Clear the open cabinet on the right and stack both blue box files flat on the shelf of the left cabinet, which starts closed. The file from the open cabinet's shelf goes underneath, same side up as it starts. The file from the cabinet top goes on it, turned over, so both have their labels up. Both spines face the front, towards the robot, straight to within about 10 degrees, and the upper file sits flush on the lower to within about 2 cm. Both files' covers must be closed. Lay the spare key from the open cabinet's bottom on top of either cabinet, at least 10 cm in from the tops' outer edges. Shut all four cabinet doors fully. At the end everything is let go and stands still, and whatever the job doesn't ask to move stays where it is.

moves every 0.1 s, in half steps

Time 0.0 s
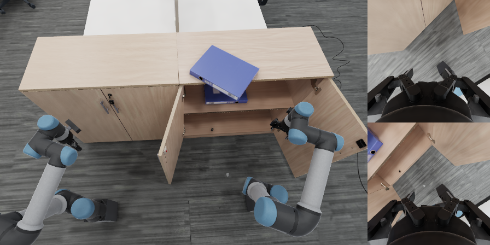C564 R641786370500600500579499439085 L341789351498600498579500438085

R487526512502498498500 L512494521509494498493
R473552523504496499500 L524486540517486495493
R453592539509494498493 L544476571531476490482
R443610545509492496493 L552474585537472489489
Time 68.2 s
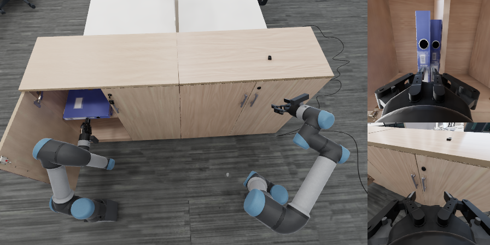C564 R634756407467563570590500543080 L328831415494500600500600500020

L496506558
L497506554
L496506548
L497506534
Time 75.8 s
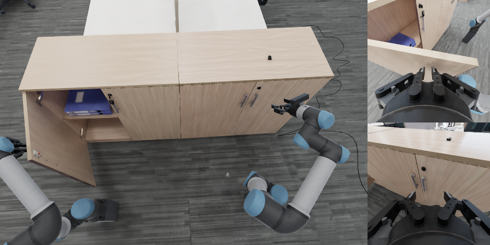C564 R634756407467563570590500543080 L302757338552577537559499419020

L618496550502478500500
L612496558500478500500
L609496564500478500500
L603496573500478500500
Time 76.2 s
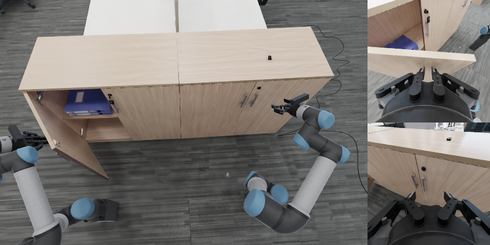C564 R634756407467563570590500543080 L322756349546577544569500428020

L600498576502478500500
L590498585500476500500
L587498590500476500500
L578498596500476500500
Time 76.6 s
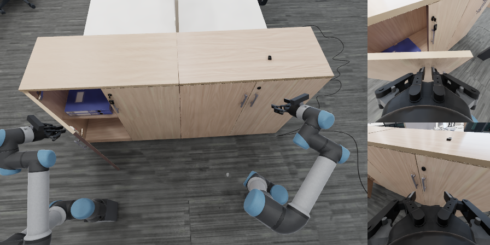C564 R634756407467563570590500543080 L338756365539577551579500439020

L575500602502478500500
L565500608500478500500
L560500613500476500500
L547498614500476500500
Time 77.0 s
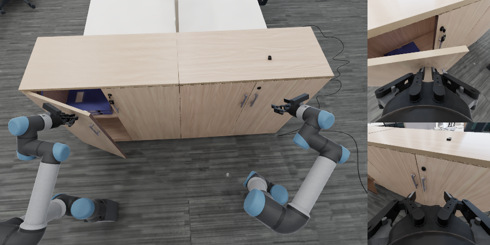C564 R634756407467563570590500543080 L349757384531577556587500451020

L542498613500478498500
L529498596500482498500
L520498578500486500500
L512498558502488500500
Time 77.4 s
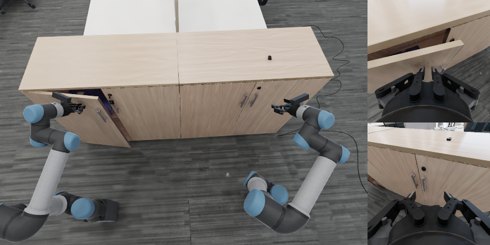C564 R634756407467563570590500543080 L354757401524577559592500462020

L509496553500490500500
L508496540500492498500
L507496534
L505498526502496500500
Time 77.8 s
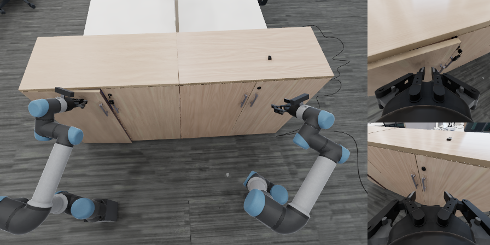C564 R634756407467563570590500543080 L355757408522577560594500466020

L505498526
L504498521502496500500
L502496519
L501496515
